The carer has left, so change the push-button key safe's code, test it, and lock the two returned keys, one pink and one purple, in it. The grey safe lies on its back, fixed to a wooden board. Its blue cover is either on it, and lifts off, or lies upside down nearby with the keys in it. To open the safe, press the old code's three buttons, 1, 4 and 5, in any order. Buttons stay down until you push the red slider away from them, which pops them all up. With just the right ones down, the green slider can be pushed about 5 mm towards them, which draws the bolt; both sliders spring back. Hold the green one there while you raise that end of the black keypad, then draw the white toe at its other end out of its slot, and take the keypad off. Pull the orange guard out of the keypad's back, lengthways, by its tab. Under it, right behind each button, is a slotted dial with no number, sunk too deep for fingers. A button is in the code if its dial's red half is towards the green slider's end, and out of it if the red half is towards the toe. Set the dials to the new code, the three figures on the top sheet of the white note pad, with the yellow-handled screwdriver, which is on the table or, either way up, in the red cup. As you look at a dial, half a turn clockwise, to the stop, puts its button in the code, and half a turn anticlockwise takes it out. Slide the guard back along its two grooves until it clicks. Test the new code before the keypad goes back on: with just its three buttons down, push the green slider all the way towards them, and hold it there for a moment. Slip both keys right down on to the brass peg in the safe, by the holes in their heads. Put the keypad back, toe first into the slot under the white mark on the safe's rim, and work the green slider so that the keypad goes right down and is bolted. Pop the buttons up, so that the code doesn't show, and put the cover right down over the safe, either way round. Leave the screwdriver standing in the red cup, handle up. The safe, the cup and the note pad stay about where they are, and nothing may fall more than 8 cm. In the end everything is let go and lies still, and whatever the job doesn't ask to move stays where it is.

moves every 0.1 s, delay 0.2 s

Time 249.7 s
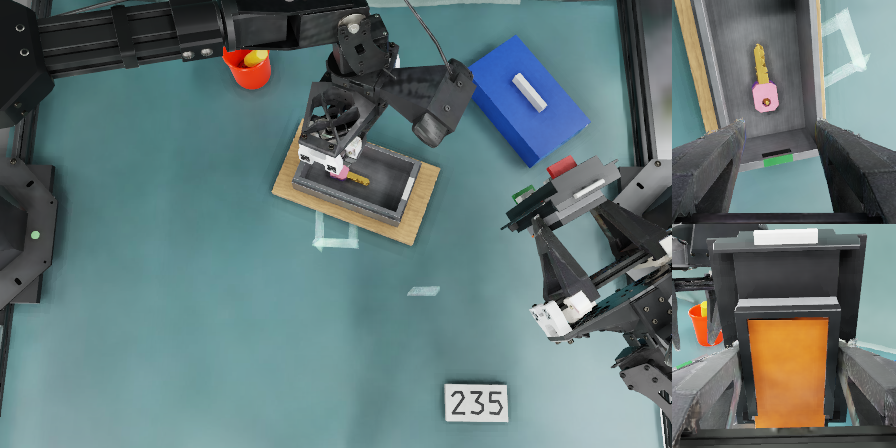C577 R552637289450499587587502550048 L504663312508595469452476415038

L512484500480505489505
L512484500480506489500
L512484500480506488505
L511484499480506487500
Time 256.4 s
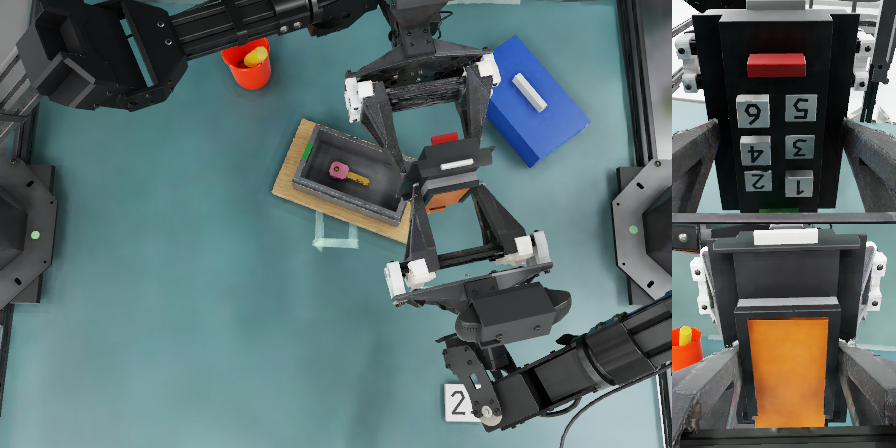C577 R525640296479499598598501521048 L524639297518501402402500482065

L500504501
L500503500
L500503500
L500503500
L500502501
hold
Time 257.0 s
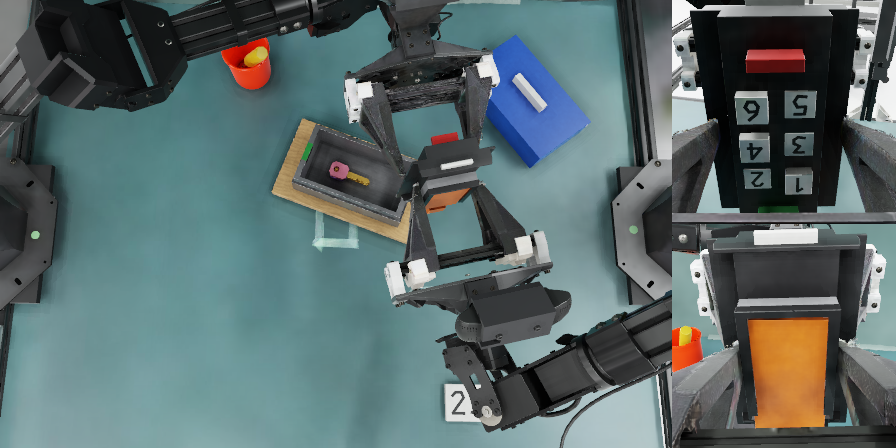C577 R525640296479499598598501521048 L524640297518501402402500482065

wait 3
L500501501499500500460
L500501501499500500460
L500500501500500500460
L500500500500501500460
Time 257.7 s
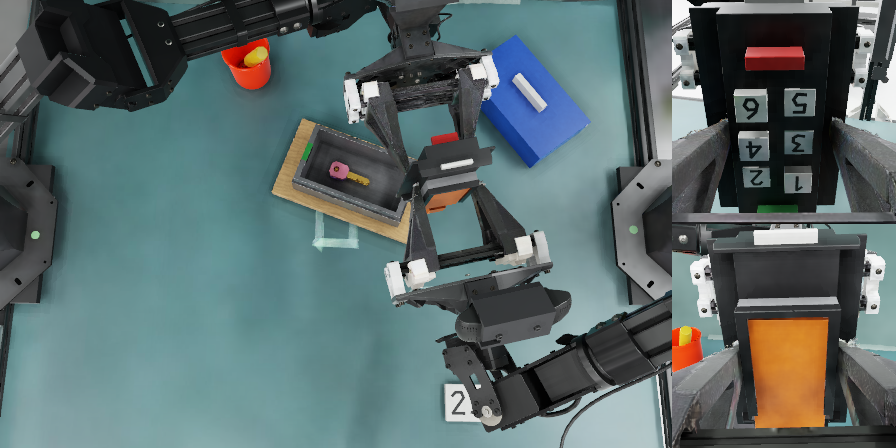C577 R525640296479498598598501521048 L524640297518501402402500482050

L500501500500501501460
L500501500500500501460
hold
hold
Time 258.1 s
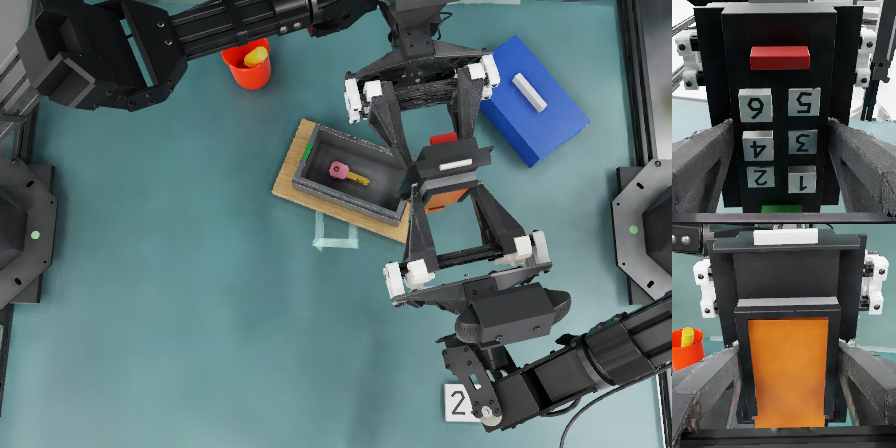C577 R524639296478498598598501522048 L524640297518501402402500482048

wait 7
R501500501499501500514
R501500501499501500514
R501500500499500500512
hold
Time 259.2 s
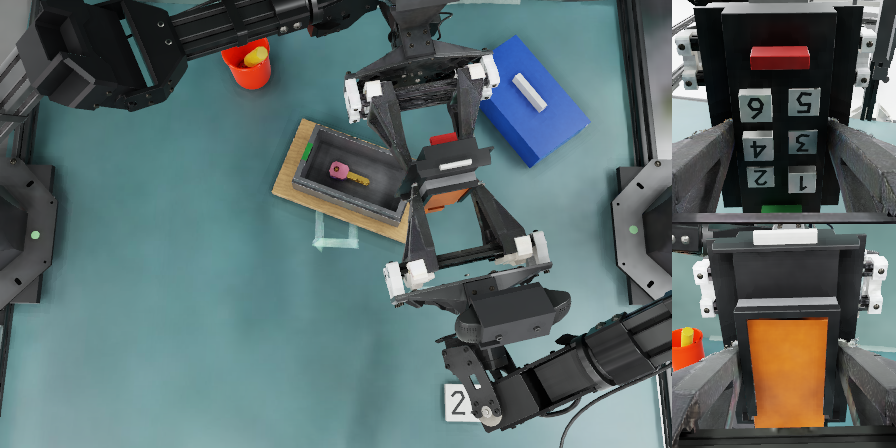C577 R525640296479499598598501521054 L524640297518501402402500482048

R498499500
hold
hold
hold
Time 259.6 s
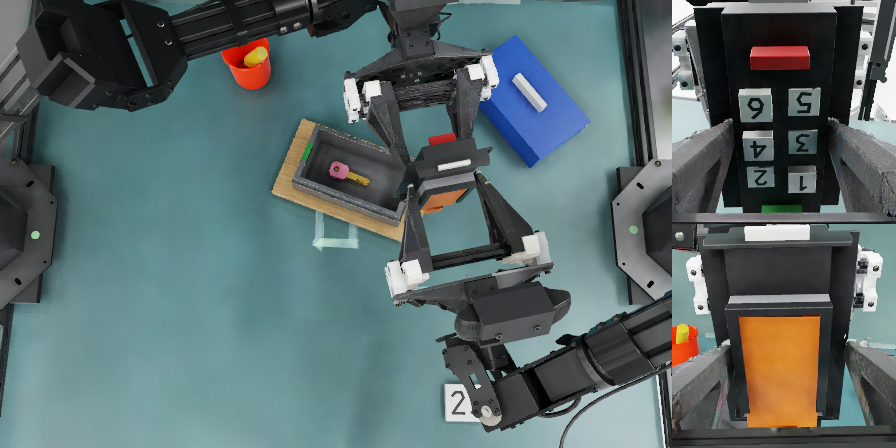C577 R525640296479499598598501521060 L524640297518501402402499482048

hold
R500498485500495500500
R501499470500490500500
R501499468500490500500
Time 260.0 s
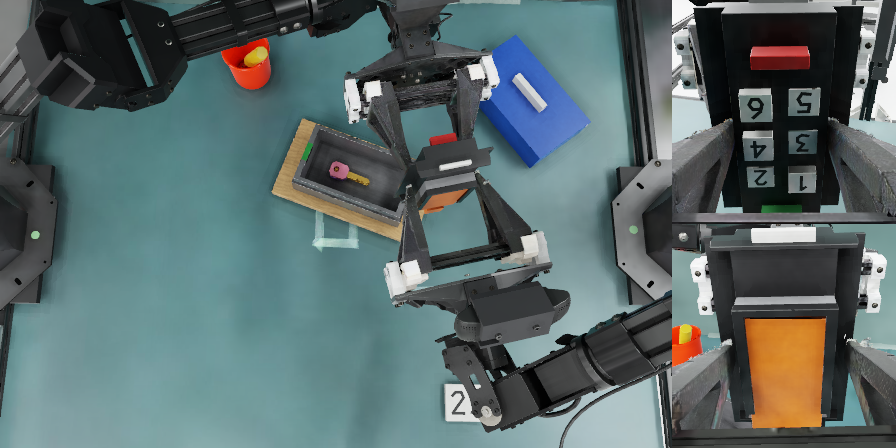C577 R525640296478499598598501522060 L524640297518501402402499482048

R505500472499491496500
R509501480497493492500
R514502489494495487500 L497503502506501505490
R518504498492497483500 L494506503512502510490
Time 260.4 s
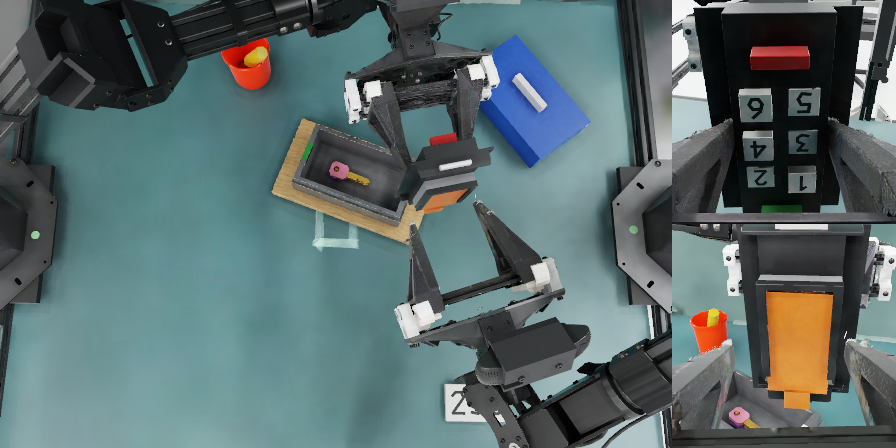C577 R526639286468502595595498532060 L524640297518501402402499482048

R520504504490498481500 L492505505516502512490
R522505505489498481500 L491501506518501512490
R522506505488497482496 L491496506519500511490
R522507504488496482500 L491492506519500510490
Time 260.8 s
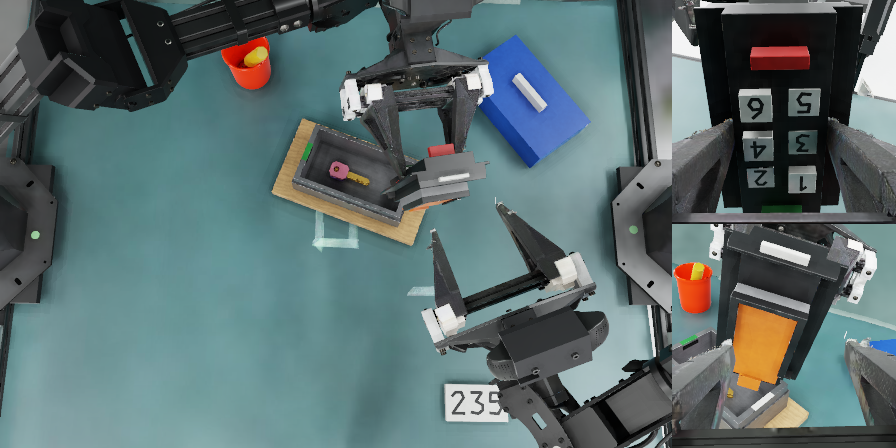C577 R532640287467519593591481536060 L522647298514518403403483483048

R522507504488496482500 L491491506519499510490
R521506504487495483500 L491491505519499510490
R521507505486494484500 L491491504519498510490
R522507506486494485500 L491492503519498510490
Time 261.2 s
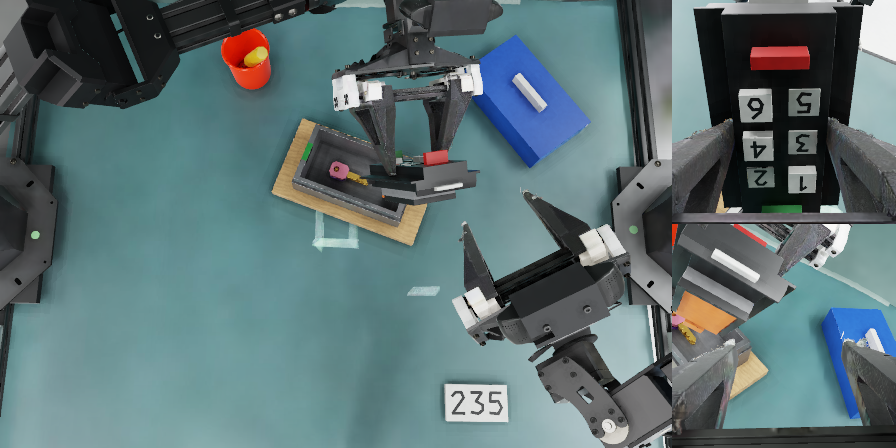C577 R539641289469540586583468545057 L518650301510539409408469476048

R522507506485493486495 L492492502519498510490
R522508506485493486495 L492492502519497510490
R522508506484492488495 L492492503519496510490
R523508506484491488500 L492491504519496509490
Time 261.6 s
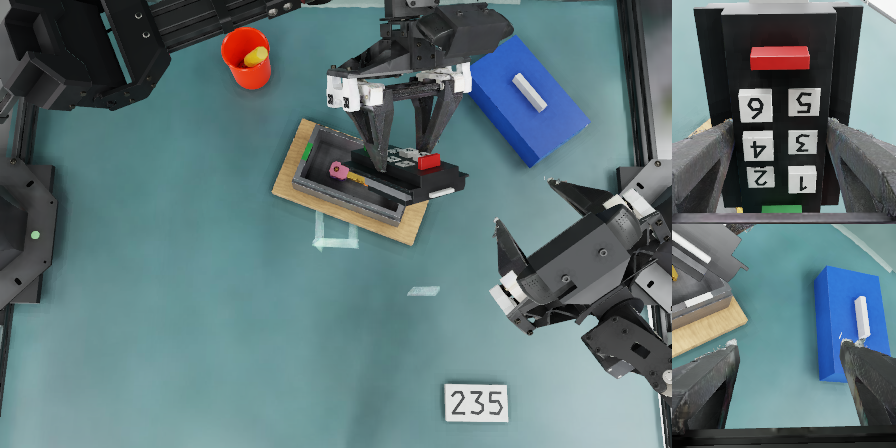C577 R547642291470560574572464559053 L515652303504558419416458466048

R523508506483491491500 L492491504519496509490
R524509505483490492500 L492492504520495509490
R524509505482490494500 L493491504520494508490
R525509505482490496500 L492492504520494508490
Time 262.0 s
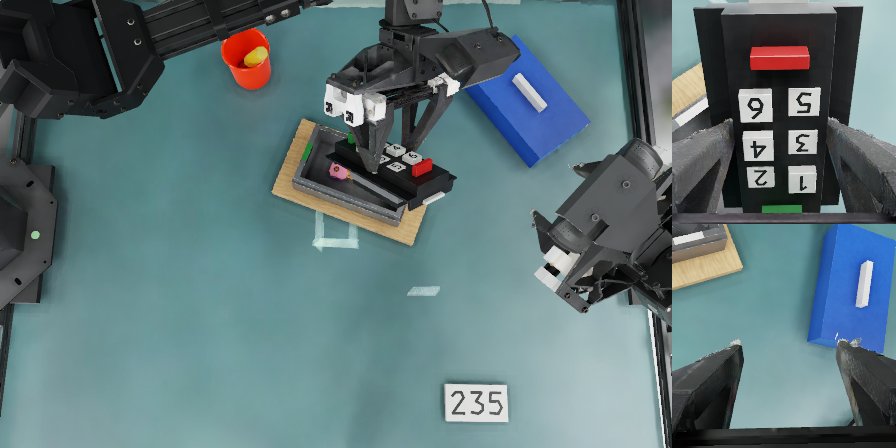C577 R556643294470577556560470574051 L512654304498574433426453451048

R525509506481490500494 L492493504519494508490
R526509506482491503494 L491494505519493509490
R516508503488495502500 L491495505519493509490
R506507499495498500500 L491494505520493508490
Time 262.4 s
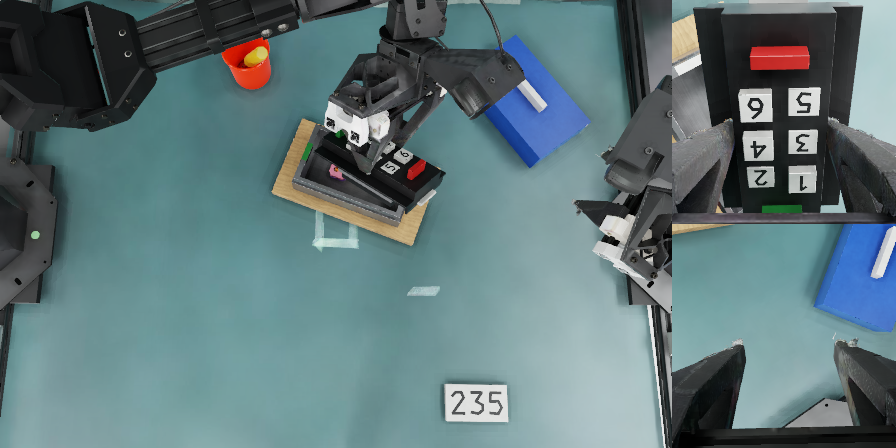C577 R566644298463587533549488586046 L509656306492586449438456435048

R499506496499498498500 L491494505520493508490
R498505495500498497500 L491494505520493507490
R497505495500498497500 L491495506521492507490
R497505496 L491495507521492507490
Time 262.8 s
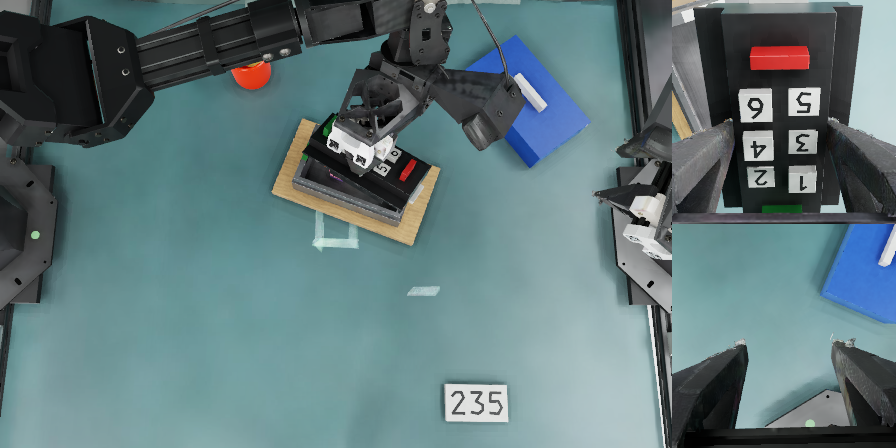C577 R568645298461587529549494587045 L506658308483593468450464421048

R497504497 L491494507521492506490
R498503498 L492494507521493506490
L493499506518494504490
L494504505515496502490
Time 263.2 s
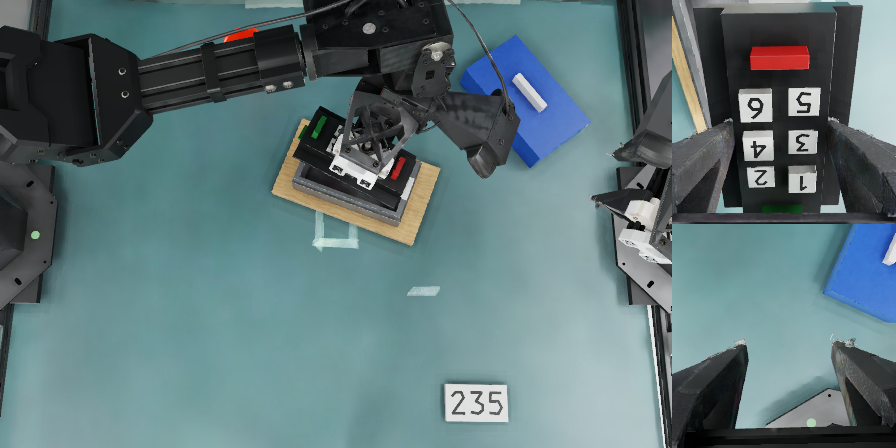C577 R567646298462588528548492587045 L503660309475596487463479410048

L497501504510498500490
L499500504506499499490
L500499504504500498490
L500500504504500498490
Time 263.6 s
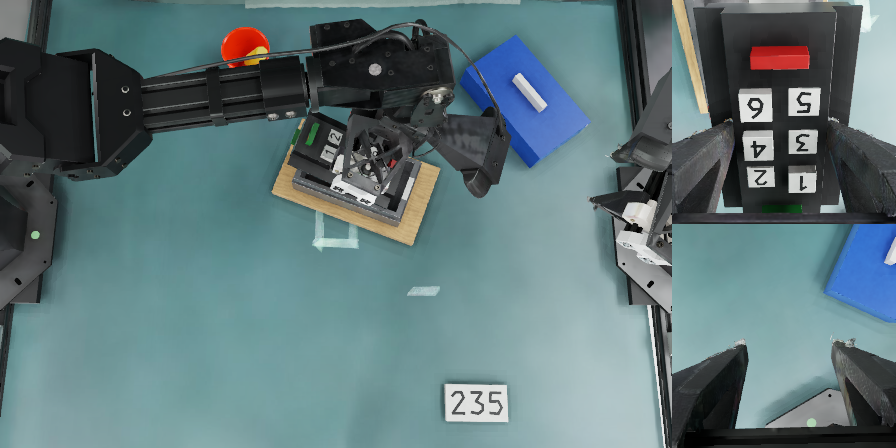C577 R567646297462588528548492588045 L502664310471596497467487407048

L501499503503500497490
L501498503503500497490
L501497503503500497490
L501496503503500498490
